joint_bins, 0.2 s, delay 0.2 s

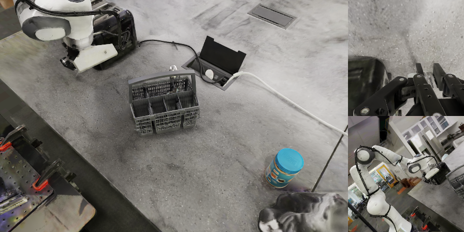R joints -12 9 15 -140 33 147 -107, 487 79 127, 3 35 -94, -99 17 3, 21. Camera 153 -614 750, 47 38 -80, 62 -78 0

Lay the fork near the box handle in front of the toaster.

125 139 133 129 138 137 115 1
